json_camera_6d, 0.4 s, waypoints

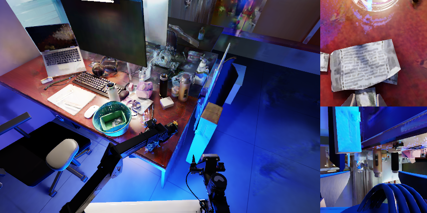R 217 257 769, -4 -56 83, -100 -1 -5, 88. L -46 180 932, -31 13 94, 87 -37 34, 19. Camera 839, 1 -65 -76
{"right": {"position": [0.217, 0.257, 0.769], "rotation": [-0.035, 0.828, 0.559, -0.999, -0.006, -0.053], "gripper": 0.088}, "left": {"position": [-0.046, 0.180, 0.932], "rotation": [-0.392, -0.920, -0.004, 0.865, -0.370, 0.338], "gripper": 0.019}}

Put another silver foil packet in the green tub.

{"right": {"position": [0.217, 0.257, 0.769], "rotation": [-0.035, 0.828, 0.559, -0.999, -0.006, -0.053], "gripper": 0.088}, "left": {"position": [-0.086, 0.119, 0.873], "rotation": [-0.364, -0.927, 0.085, 0.890, -0.320, 0.326], "gripper": 0.007}}
